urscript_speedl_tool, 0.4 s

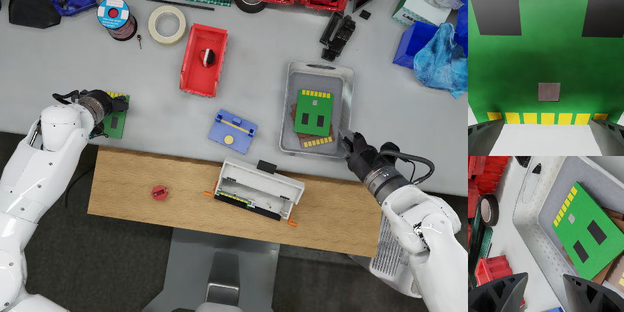R 265 843 102, -35 64 68, 30 77 -57, 23. L -354 992 243, 8 87 49, -99 0 16, 60. Camera 1004, 0 100 6, 100 0 0

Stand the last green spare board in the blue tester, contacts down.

speedl(in_tool([0.000, 0.000, 0.000, 0.00, 0.00, 0.00]), a=5) # right
rq_move(176) # right
speedl(in_tool([0.084, 0.016, -0.047, -0.17, 0.00, -0.28]), a=5) # left
rq_move(55) # left
